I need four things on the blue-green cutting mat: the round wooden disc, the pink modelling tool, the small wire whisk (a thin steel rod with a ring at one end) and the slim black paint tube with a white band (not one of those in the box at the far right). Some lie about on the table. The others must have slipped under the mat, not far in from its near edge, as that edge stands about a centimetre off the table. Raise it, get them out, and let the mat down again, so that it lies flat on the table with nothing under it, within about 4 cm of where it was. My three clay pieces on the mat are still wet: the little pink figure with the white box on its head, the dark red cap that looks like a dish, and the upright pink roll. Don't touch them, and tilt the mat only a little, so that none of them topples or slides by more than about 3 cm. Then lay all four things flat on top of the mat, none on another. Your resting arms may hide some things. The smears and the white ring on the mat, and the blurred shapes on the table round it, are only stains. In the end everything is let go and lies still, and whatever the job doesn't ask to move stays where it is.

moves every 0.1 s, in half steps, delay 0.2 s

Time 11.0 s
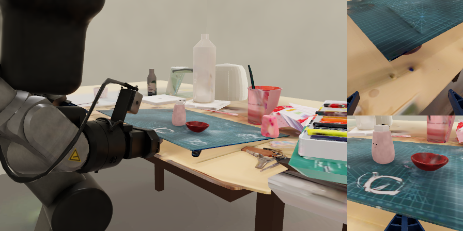C513 R493553420555517582583500444000e425486339 L428556488594533496496500400094e341471474

R503464505
R503464505
R503466505
R503472505
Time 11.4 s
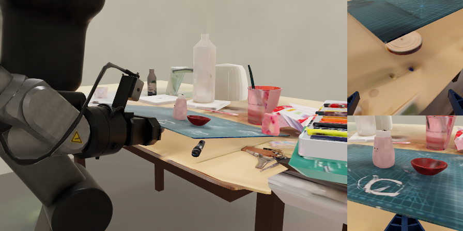C513 R494547420555517582583500444000e424482337 L428556488594533497496500400094e341471474

R503476505
R502482504
R502486504
R500492503
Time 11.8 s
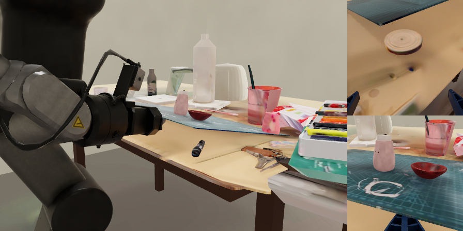C513 R494543421555517582583500444000e423479336 L428556488594533497496500400094e341471474

R500496503
R500496503
R500496503
R500496503
